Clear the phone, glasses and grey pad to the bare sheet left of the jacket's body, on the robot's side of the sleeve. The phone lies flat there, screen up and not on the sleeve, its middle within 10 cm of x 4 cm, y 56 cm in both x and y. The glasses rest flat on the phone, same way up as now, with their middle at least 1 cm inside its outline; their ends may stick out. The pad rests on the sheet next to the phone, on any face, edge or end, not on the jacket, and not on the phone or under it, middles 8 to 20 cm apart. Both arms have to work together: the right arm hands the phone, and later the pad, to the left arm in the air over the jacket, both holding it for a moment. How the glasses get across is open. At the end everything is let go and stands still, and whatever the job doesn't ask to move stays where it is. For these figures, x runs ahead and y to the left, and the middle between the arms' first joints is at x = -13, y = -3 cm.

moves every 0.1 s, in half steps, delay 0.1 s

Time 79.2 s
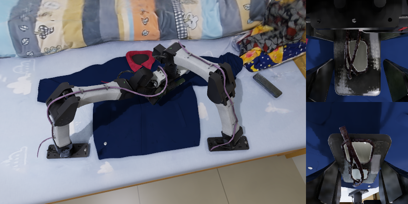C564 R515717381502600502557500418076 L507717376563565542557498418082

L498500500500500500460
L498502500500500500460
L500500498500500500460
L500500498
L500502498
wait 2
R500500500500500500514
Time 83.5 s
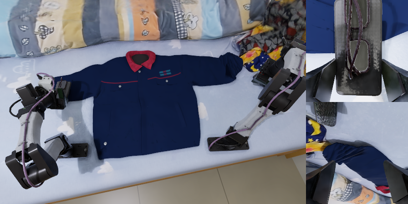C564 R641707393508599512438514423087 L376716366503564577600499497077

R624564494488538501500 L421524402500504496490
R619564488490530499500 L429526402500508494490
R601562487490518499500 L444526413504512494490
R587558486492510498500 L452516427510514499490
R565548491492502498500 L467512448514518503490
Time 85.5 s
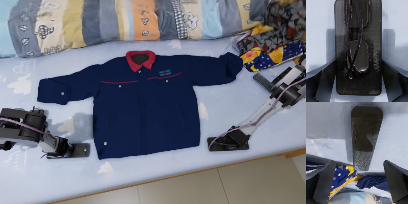C564 R670721391509600505422510438087 L344732333494565576600502506077

L514498503502500492490
L506500500
hold
hold
hold
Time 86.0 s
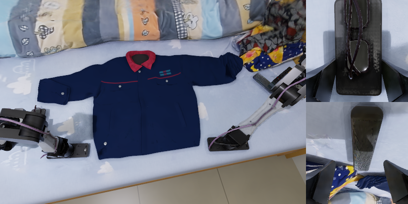C564 R670721391509600505422510438087 L347731334497564577600497506077

hold
L498508500
L498514500
L498516500
L498518500
L496522500
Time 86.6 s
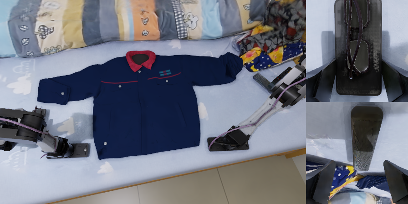C564 R670721391509600505422510438087 L347732334498564577600496506077

L498524500
L502528500
L504530500
L506528498
L504528500
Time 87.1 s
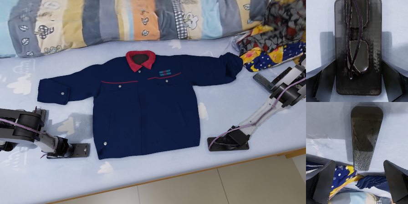C564 R670721391509600505422510438087 L346735334498564577600496506077

L504530500
L504528500
L506530498
L510534497
L500500500500500500490
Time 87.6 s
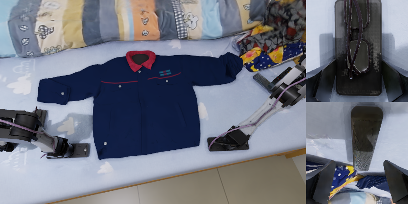C564 R670721391509600505422510438087 L345736335497562578600498505077

L500500500500500500490
hold
hold
hold
R498512500498502502500 L500502498498500500514
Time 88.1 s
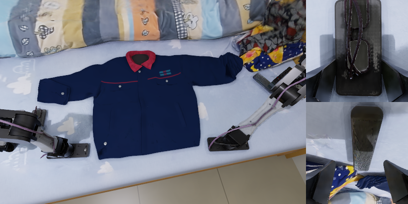C564 R670721391509600505422510438087 L345736335497561579600498505077

R496526500496502504500 L500502498498500500511
R492548500494502506494 L500502498498500500510
R490568499490504509494 L502504498
R490580499489504511495 L504498496
R492580502489504511500 L504490496
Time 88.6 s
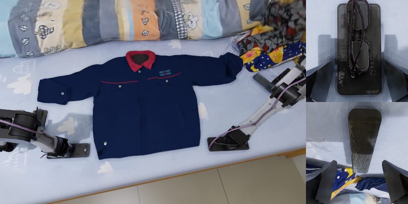C564 R669725390507600502421507439081 L344736335497561579600499505086

R496564502494502508500 L504474498
R498550504496502504500 L502458498
R498536504 L502442506
R496530502 L505432514
R496530502 L511424527
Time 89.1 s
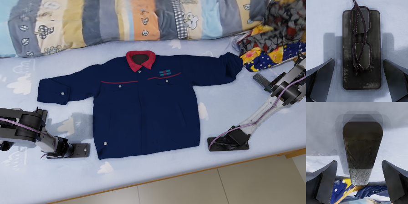C564 R669731390503600499421502439081 L343729335495561579600501505086

R496528500 L514420537496498492500
R496528502 L514434531497496490500
R496528500 L511450521495494490500
R496524500 L512476507495492490500
R498516500 L510492501494492492500
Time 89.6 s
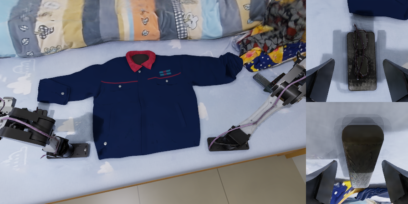C564 R669734390502600499420501439081 L343714342497559581600501503086

R500504502 L506500494492494496500
L502502494492496498500
L500502494494496500500
L498502496494496502500
L498500496494498502500
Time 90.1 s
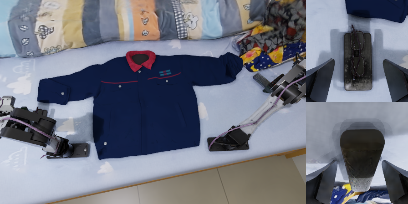C564 R669735390502600498420501440081 L344714342497560580600498505086

hold
L496502498
hold
hold
hold
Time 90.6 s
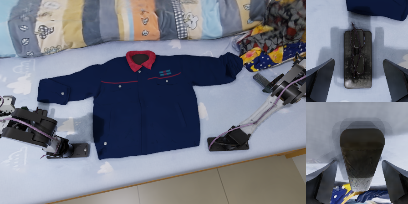C564 R669735390502600498420501440081 L344714342497562579600498506086

hold
R500498498500500500460
R500498498500500500460
R500498500500500500460
R500498500500500500460
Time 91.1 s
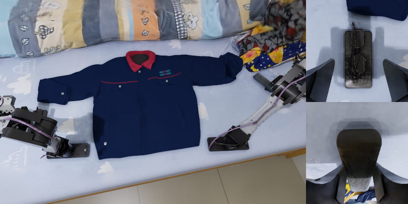C564 R669735390502600498420501440040 L344714342496562579600498506086

R500498498500500500464
R500498498500500500465
R500498500500500500465
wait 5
R500492500 L506498504
R500486500 L514496509
R500466500 L529492521500506500500
R500446500 L543488530498508500500
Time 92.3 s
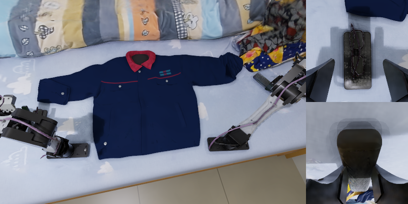C564 R669735390502600498420500440036 L345713343498562579600498504086

R496420500 L564486543498510498500
R492402500500498498490 L578490550496510496500
R466398496500490500490 L591492557494510496500
R444396495500484498490 L595494561492508494500
R406408489502474498490 L595494561490506494500
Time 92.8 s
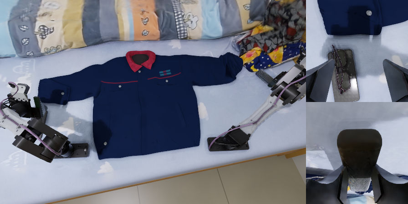C564 R669727391501600497420499439036 L358708354508561579599500490086

R382420488502466498490 L591494559490504496500
R357442481502458498490 L590498549492502496500
R351460484502454498490 L588498542494502500500
R348470486504452498490 L590500535498502502500
R356472495508452494490 L595504529498502502500
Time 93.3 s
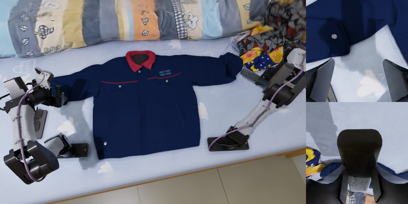C564 R644716388500600495435496424036 L383704366524564573596497471086

R360474499510450495490 L597506523500502502500
R362476501510450495490 L597508519502502502500
R362482501512450495490 L599508519504502502500
R362488499510450497490 L599506523506502502500
R360492499510448497490 L601506527506504500500
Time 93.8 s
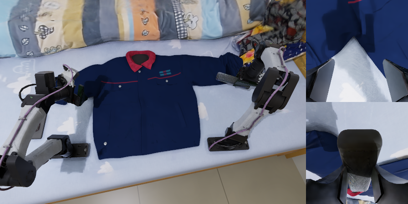C564 R609714386501600495468496405036 L413704368538567564588496452086

R362494501512448499490 L603506531506504500500
R360496501512448499490 L606500533508504500500
R360496501512450501490 L612488538514504499500
R358494503512454501490 L616478540518506495500
R358496503510456501490 L618480538518506493500
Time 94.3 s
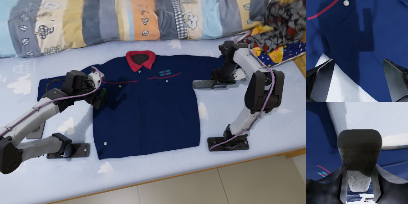C564 R578716383503600497508497400036 L438709366547571553578495437086

R355496507508460502490 L621484530514508493500
R353498515508464502490 L625488522514510495500
R351498513506470502490 L629490519514512493500
R349496508506472502490 L629494515512512493500
R353494507504474502490 L623494514512510493500
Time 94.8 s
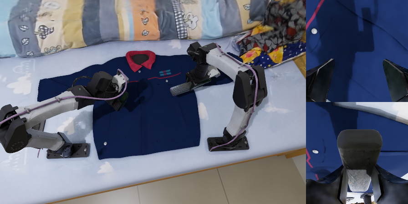C564 R547716382503600501539500408036 L464711364554571544566496425086

R360496501500476500490 L617494514510510493500
R384498496498480498490 L599492515510506493500
R404498491496484498490 L583492518510504493500
R440498491496490496490 L559492519510500493500
R462496494496494496490 L543492520510498493500
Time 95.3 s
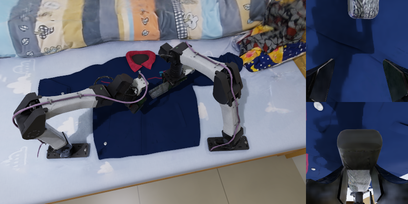C564 R520716382501600504555503416036 L483713362559571537556496417086

R486498495 L527490523510494493500
L519488525510492493500
L515488525510492495500
L513490525508492494500
L513490525508492494500
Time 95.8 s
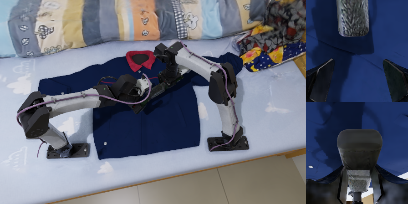C564 R516716382501600502557501418037 L487713362561571536554497416086

L511492523508492494500
L507494520506494494500
L505494514506496496500
L503496510
L500500506
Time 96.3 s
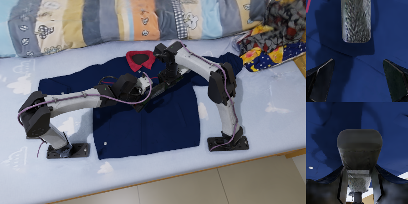C564 R516716382502600502557500418037 L489712364561568540556498417086

hold
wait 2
L506502502
L514504509498498500500
L527504519
L537504528
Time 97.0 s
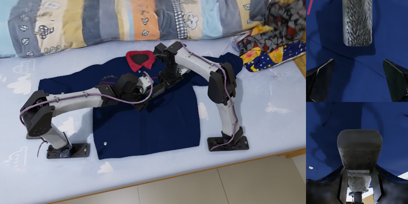C564 R516716382502600502557500418037 L490713365561568541557498418086

L546500534
L550500535502498498500
L550500535502500498493
L548502532502500498493
L541500528500500498494
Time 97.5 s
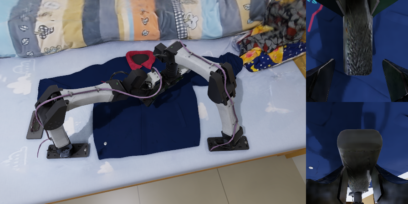C564 R516716382502600502557500418037 L501713372562566542557498418082

L533500522
L515500511
L506504502
L496508496
L496508496
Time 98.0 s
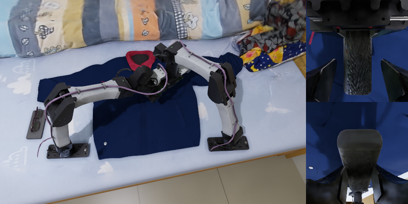C564 R516716382502600502557500418037 L507712376563564543557498418079

L496508496
L496508496
L496508496
L494508494
L494508496
L496506496
L498504496
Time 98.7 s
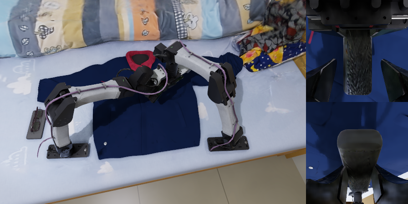C564 R516716382502600502557500418037 L506713376563565542557498418079

hold
hold
hold
L500500500502500498460
L500500500502500498460
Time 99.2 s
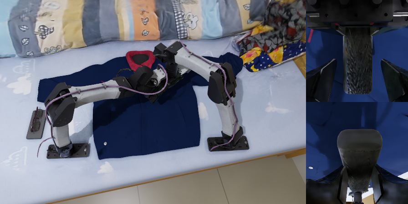C564 R516716382502600502557500418037 L506713376562566542557498418071

L500500500502500498460
L500500500502500498460
L500500500502500498464
L500500500502500498464
L500500500502500498464
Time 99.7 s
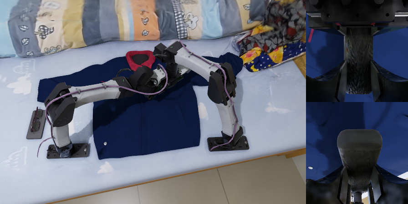C564 R516716382503600502557500418036 L506713376562566543558498418037

hold
hold
hold
hold
hold
